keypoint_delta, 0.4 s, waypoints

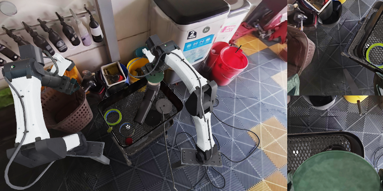R 66 691 526, -15 96 25, 85 0 53, 96. L -319 586 376, 19 89 41, 92 -1 -40, 83. Camera 861, 2 88 48, 100 -2 0

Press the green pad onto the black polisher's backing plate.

R497529504516504494497504485 L500500500504500498495500501
